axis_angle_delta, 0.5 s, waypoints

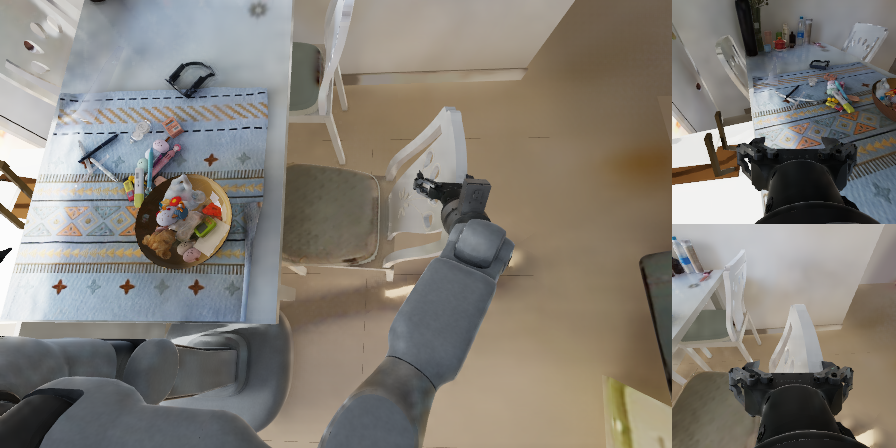R 465 -780 144, 76 -3 -65, -6 -100 -2, 102. L 300 340 133, 78 -22 -59, -28 -96 -1, 102. Camera 151 -565 860, 25 5 -97, 1 -100 -5

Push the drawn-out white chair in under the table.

right position: 1.0 5.7 0.5; rotation: 0.47 -0.32 0.82 2.7
